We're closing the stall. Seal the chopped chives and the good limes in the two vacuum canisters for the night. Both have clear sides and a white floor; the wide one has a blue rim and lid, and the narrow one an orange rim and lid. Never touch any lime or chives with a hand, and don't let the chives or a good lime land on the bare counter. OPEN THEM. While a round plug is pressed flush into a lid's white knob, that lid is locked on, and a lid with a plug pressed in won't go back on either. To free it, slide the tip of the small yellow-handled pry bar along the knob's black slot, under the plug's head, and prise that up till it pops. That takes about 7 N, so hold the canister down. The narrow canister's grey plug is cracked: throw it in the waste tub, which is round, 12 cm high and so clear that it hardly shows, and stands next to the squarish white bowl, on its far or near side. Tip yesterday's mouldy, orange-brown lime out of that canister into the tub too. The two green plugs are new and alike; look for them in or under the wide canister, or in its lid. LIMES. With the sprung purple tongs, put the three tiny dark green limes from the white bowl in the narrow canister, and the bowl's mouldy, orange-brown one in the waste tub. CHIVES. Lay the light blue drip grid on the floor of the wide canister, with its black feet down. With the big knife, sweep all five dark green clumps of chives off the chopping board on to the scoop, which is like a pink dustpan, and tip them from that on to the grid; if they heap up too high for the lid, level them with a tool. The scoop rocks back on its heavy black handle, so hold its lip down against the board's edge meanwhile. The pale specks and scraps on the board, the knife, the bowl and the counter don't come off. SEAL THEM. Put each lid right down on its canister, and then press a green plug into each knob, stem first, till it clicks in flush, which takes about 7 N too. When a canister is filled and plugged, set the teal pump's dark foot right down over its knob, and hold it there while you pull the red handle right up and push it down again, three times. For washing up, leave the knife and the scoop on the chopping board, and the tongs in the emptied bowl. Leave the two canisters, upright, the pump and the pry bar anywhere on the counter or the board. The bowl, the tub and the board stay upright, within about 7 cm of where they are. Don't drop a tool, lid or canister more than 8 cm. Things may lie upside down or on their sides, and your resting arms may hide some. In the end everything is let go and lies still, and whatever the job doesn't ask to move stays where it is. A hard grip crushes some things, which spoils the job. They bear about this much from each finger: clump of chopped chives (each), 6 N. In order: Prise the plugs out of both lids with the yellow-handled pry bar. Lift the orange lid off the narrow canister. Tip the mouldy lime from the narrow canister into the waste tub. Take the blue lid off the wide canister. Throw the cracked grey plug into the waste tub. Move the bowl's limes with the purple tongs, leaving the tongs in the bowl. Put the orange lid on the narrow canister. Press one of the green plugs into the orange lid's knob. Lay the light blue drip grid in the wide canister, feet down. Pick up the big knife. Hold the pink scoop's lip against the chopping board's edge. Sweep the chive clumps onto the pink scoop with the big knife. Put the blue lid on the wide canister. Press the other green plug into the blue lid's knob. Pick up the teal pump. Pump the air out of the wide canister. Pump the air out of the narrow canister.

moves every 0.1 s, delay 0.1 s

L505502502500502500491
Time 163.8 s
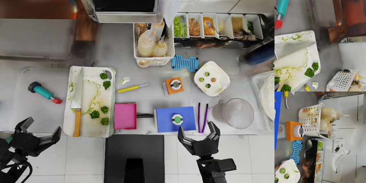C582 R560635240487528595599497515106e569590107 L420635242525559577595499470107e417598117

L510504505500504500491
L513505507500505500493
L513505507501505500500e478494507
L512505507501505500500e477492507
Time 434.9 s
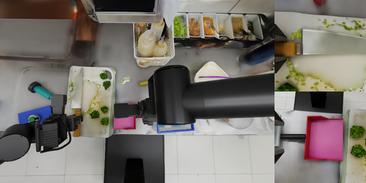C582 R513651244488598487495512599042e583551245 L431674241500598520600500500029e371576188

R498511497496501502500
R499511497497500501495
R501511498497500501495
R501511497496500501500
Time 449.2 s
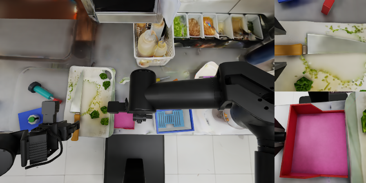C582 R508673240502597474505526596018e566572248 L429664235500598521600501497051e369565184

L501510499
L501507498
L501506498
L501507499
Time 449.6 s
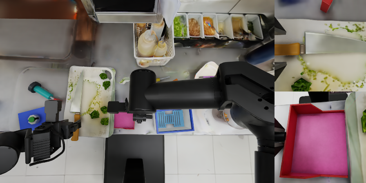C582 R508673240502597474505526596018e566572248 L429667236500598521600501497051e369567185

L500508499
L500507499
L500507499
L500506499
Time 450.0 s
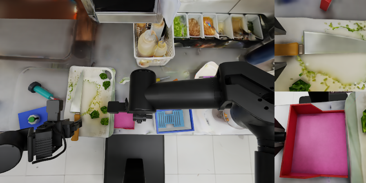C582 R508673240502597474505526596018e566572248 L429669236500598521600501497051e369569185

L500505498
L500505498
L500506498
L500506498
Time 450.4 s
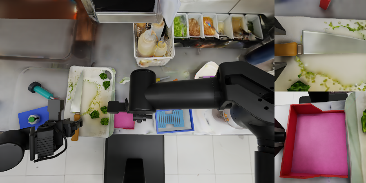C582 R508673240502597474505526596018e566572248 L429671237500598521600501497051e369570186

L501506498
L501506499
L500506499
L500506498
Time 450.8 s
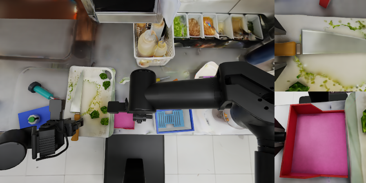C582 R508673240502597474505526596018e566572248 L429673237500598521600501497051e370572186

L500506498
L500504498499500499495
L500502498499500499495
L499501498500500500495
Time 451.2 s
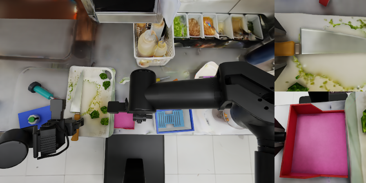C582 R508673240502597474505526596018e566572248 L430674237501598521600500497049e370573187

L499501498500499501495
L500501497499500500495
L501501497499500500495
L499501499500500500495
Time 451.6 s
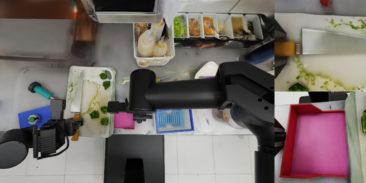C582 R508673240502597474505526596018e566572248 L429674237500598521600500497043e370573186

L500501499500500500495
L499500499500500501495
L500500500500500500495
L501500500500500500495
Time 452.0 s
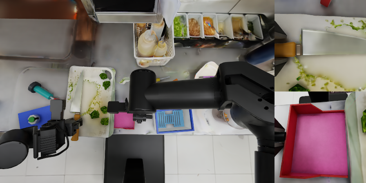C582 R508673240502597474505526596018e566572248 L429674237500598521600501497037e370573186

L500500500500500500495
L500500500500500500495
L500500500500500500495
L500500500500500500495
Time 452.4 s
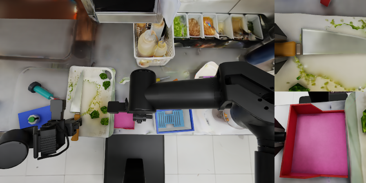C582 R508673240502597474505526596018e566572248 L429674237500598521600500497030e370573186

L500500500500500500495
L500500500500500500495
L500500500500500500495
L500500500500500500495
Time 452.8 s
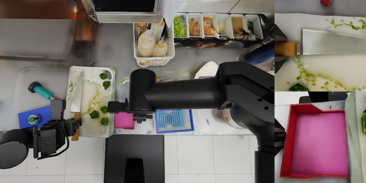C582 R508673240502597474505526596018e566572248 L429674237500598521600500497029e370573186

L500500500500500500509
hold
hold
hold
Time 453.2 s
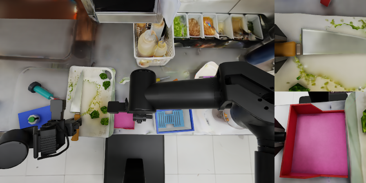C582 R508673240502597474505526596018e566572248 L429674237500598521600500497029e370573186

L500500500500500500490
hold
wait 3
L500494500
L500488500
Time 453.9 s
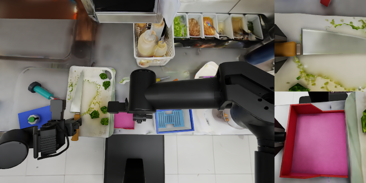C582 R508673240502597474505526596018e566572248 L429674236500598520600500497029e370572186

L500490496
L500494492501501500490
L500498486500502500490
L500499484
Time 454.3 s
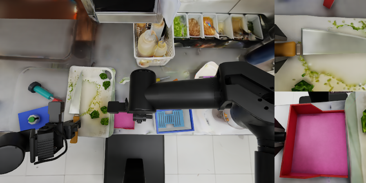C582 R508673240502597474505526596018e566572248 L429671234501598521600500496029e369569185

L500499484500502500490
L501499484
L500499488
L501500488500502500490
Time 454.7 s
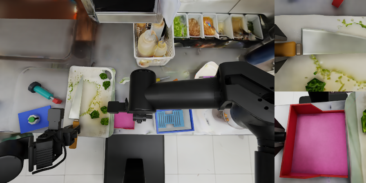C582 R508673240502597474505526596018e566572248 L429671228501598521600500494029e369566183

L501500487
L502500484499502500490
L502500484499503500490
L502500484500503500490
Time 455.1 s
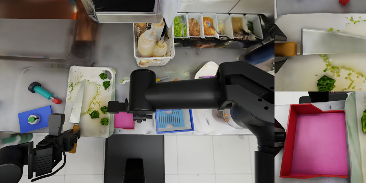C582 R508673240502597474505526596018e566572248 L430671223501598521600501491029e368564182

L501500484
L501500487500502500490
L501500488
L502500488500502500490
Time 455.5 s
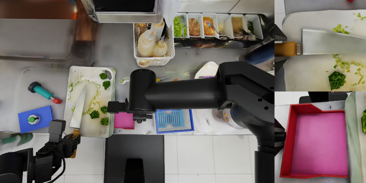C582 R508673240502597474505526596018e566572248 L430671217502598521599501488029e368562180

L502501488499503500490
L502501490
L501500491500502500490
L501500492
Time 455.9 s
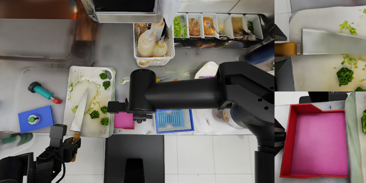C582 R508673240502597474505526596018e566572248 L431672213502598521599501485029e368561180

L501500492
L502500493500501499490
L501500494
L501500495500502500490
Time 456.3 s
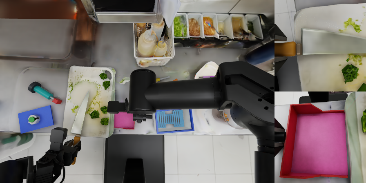C582 R508673240502597474505526596018e566572248 L431672210503598521599500484029e368560179

L501500495
L501500494
L501500495
L501500495500501500490
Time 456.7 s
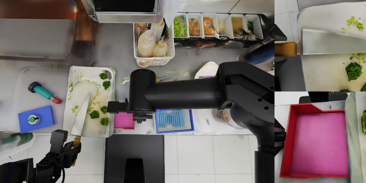C582 R508673240502597474505526596018e566572248 L431672208503598521598500482029e368560179

L501502497
L501503499
L500504501
L500505501
